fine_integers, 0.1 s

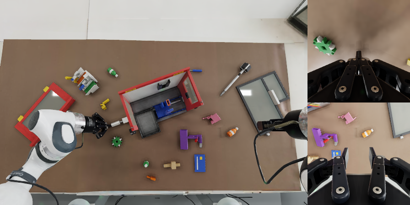R 457 -360 340, 0 0 -100, 6 -100 0, 40. L 456 231 21, -5 -53 -85, 91 32 -26, 0. Camera 451 20 890, 14 -2 -99, 0 -100 2
45667,-36002,33997,-31396,-870,9,3994,45573,23098,2093,15309,23367,-7145,9

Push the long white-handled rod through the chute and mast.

45687,-35998,34000,-31393,-871,4,3980,45973,22310,2182,15258,23375,-7151,0
